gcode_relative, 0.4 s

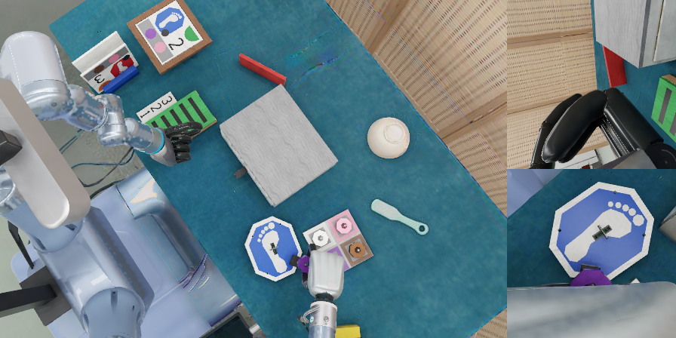R 385 -272 90, -31 41 -86, 74 67 6, 39, tips -23 87 122, -41 118 147, -39 76 93, -50 75 74, -64 75 60. L 356 146 181, 94 14 -30, -31 8 -95, 21, tips 10 95 118, 34 111 147, 30 71 85, 43 79 70, 57 75 56. Camera 304 -154 1217, 10 14 -99, 82 -58 0

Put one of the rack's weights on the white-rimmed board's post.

T1 G91 G1 X-1.2 Y1.6 Z-9.3 A0.0 B0.0 C0.0 S19.7
T2 G91 G1 X0.0 Y0.0 Z0.0 A0.0 B0.0 C0.0 S27.9
